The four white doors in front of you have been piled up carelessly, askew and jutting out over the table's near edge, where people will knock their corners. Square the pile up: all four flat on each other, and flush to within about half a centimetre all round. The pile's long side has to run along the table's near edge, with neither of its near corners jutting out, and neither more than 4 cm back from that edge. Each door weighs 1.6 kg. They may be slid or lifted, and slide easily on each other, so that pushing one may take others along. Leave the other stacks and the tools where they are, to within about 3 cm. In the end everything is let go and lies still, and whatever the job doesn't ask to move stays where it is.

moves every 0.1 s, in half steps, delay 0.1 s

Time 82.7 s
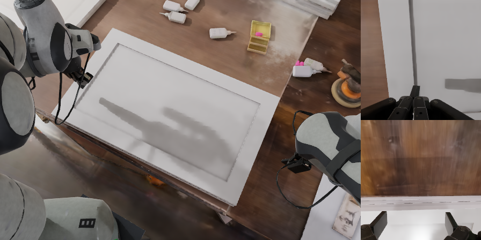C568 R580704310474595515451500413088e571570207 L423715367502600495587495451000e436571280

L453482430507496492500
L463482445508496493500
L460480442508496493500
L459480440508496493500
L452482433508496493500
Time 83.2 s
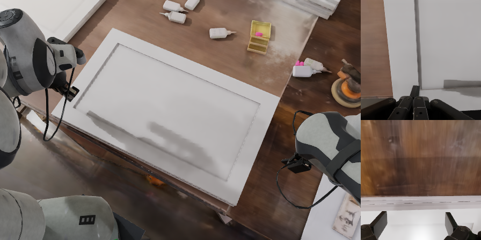C568 R580704310474595515451500413088e571570207 L415716355504600495587494451000e435569272

L462482446508496493500
L458482443508496493500
L456482440509498495500
L451484435509498495500
L449502435509498495500
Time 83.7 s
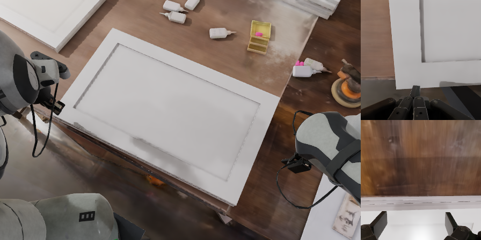C568 R580704310474595515451500413088e571570207 L406716344507600496587492452000e434568264

L449516435509498495500
L463544456507498496500
L478562476507498496500
L488556495505496497500
L493564508503496496500
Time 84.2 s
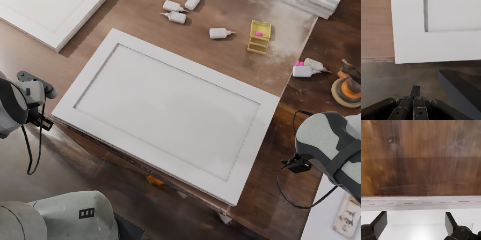C568 R580704310474595515451500413088e571570207 L400721333509600500587492451000e432568262

L493562517
L494554522
L490548524501498497500
L490540528
L490530528503496496500
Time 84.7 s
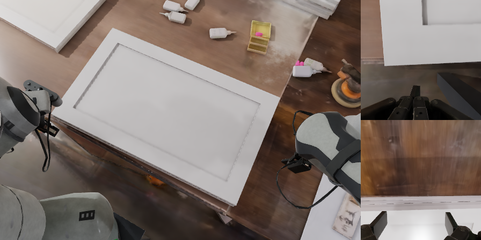C568 R580704310474595515451500413088e571570207 L401731332511599500587490451000e430570273

L490526528
L492524527
L492522527504496498500
L491522525
L491522525504498498500
